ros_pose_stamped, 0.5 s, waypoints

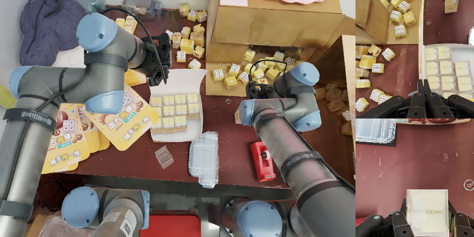R 400 -271 101, -4 32 -95, 99 10 -1, 45. L 419 50 340, 31 -39 -87, -95 -13 -28, 1. Camera 20 -16 968, 36 2 -93, 8 -100 1
right_pose: {position: {x: 0.4000, y: -0.2706, z: 0.1011}, orientation: {x: -0.661, y: -0.732, z: -0.108, w: 0.124}}
right_gripper: {position: 0.0452}
left_pose: {position: {x: 0.4192, y: 0.0497, z: 0.3401}, orientation: {x: 0.707, y: -0.659, z: 0.252, w: 0.038}}
left_gripper: {position: 0.0006}

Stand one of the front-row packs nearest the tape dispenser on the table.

right_pose: {position: {x: 0.4028, y: -0.3286, z: 0.0771}, orientation: {x: -0.654, y: -0.736, z: -0.114, w: 0.131}}
right_gripper: {position: 0.0051}
left_pose: {position: {x: 0.4192, y: 0.0494, z: 0.3400}, orientation: {x: 0.707, y: -0.659, z: 0.252, w: 0.038}}
left_gripper: {position: 0.0000}
